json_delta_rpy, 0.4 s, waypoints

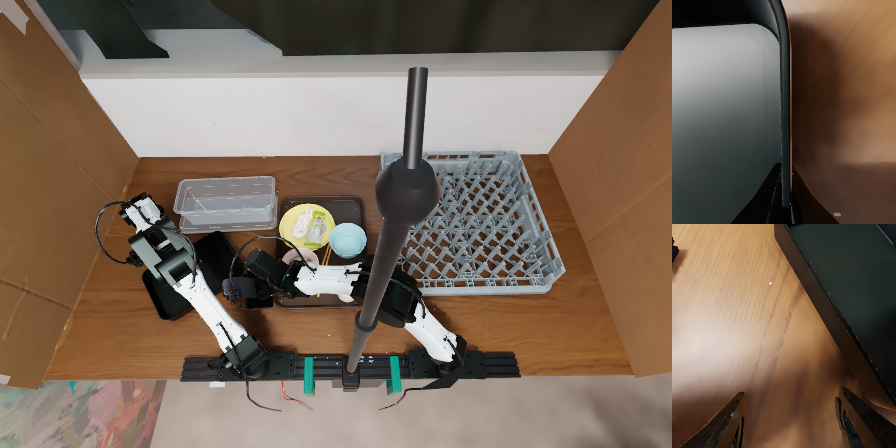R 175 304 77, -5 74 -67, 97 20 15, 50. L 312 558 19, -24 5 -97, 80 58 -17, 3. Camera -140 43 1006, 51 0 -86, -1 -100 0

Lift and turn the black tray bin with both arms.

{"right": {"position": {"x": 0.2, "y": 1.6, "z": -2.7}, "rotation": {"roll": -0.2, "pitch": 0.1, "yaw": -0.1}, "grip": 0.54}, "left": {"position": {"x": 18.7, "y": -79.2, "z": 1.7}, "rotation": {"roll": -1.1, "pitch": -0.1, "yaw": -26.1}, "grip": 0.00}}
